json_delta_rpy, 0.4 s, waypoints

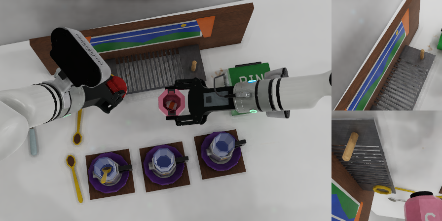R 423 -6 138, 23 83 -50, -97 14 -20, 52. L 462 108 180, 35 -42 -84, -86 -50 -11, 31. Camera 174 51 929, 29 -5 -96, -16 -99 0

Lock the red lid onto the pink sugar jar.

{"right": {"position": {"x": -0.5, "y": 0.0, "z": -0.1}, "rotation": {"roll": 0.0, "pitch": 0.0, "yaw": 0.2}, "grip": 0.17}, "left": {"position": {"x": -36.5, "y": -61.9, "z": 36.2}, "rotation": {"roll": 1.8, "pitch": -3.0, "yaw": -21.0}, "grip": 0.00}}
